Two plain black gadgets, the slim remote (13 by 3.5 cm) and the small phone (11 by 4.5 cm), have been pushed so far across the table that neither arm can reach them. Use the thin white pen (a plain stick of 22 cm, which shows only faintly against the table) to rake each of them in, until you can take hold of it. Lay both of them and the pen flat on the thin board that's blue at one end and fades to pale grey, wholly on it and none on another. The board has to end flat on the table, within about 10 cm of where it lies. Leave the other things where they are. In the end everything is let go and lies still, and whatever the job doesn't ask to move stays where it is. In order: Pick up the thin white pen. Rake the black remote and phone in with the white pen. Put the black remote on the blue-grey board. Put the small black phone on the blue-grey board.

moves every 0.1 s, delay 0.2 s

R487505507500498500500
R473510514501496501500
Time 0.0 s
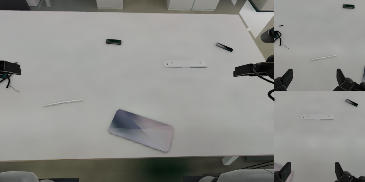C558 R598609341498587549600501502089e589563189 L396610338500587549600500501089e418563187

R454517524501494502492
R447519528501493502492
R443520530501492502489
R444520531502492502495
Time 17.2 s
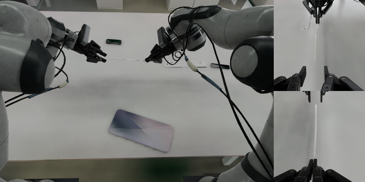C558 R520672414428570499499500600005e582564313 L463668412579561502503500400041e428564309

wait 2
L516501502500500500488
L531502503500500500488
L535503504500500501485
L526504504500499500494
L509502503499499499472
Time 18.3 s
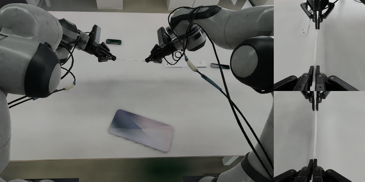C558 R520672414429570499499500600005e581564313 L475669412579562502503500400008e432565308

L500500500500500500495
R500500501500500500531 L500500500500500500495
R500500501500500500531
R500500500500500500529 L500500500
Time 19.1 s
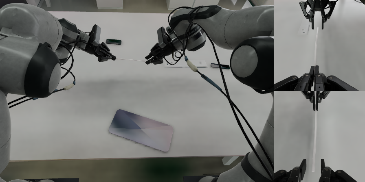C558 R520672414429570499499500600035e582564313 L475669413579562502503500400006e431565308

R552501506500501494500 L486498528494479507495
R555508509500501490500 L501500537493473510495
R558510512499501489500 L501503537492472509495
R562512514499502489506 L493503539492472509495
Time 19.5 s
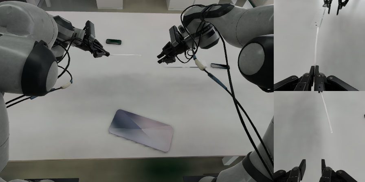C558 R540672416434575501501500600036e586563312 L467668421572568514524494403006e431564308

R562513514499502489506 L493503540492473509495
R561512514499502488507 L495503540492473510495
R560511514499502488500 L495503540492472510495
R560511514499502489505 L494502540491472510495
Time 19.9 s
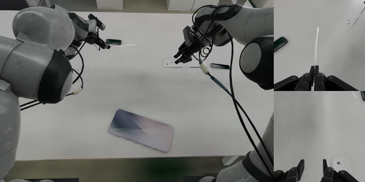C558 R567678421448585501504501600043e590565314 L465669437552579532563490423006e439569308

R561512513499502489500 L494502539491473510495
R561512514499502489500 L493502540491473510495
R560511514499502488500 L493502539491472509495
R561512514499502489504 L495501532493478508495
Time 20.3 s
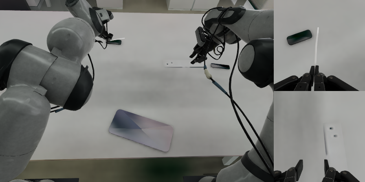C558 R593682426463593502508501600048e594571318 L463671453526589538590493456006e446583313

R561512514499502489500 L496499525494484506495
R562511515499502489506 L497499513497492503495
R561511515499502488500 L498498505
R560511515499502489505
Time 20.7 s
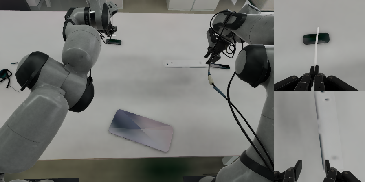C558 R620687430480598501511501599053e599580322 L462672464506594534599499484006e443601322

R560512514499502489500 L504499498
R548509511500501492500
R534506509500501494500
R514501505
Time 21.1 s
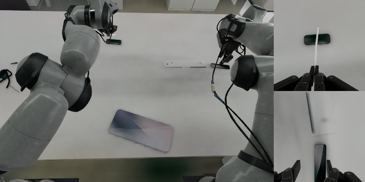C558 R645692435497600500514500599058e604593327 L462671465505594534599500485006e441604323

R503500502
hold
hold
hold
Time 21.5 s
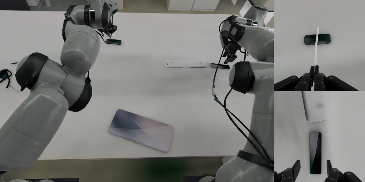C558 R651693437501600500514500599058e607600328 L462671465505594534599500485006e441604323

hold
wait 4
R501513500 L497512500
R501526501 L495523500501500500495
R502533502 L496524499
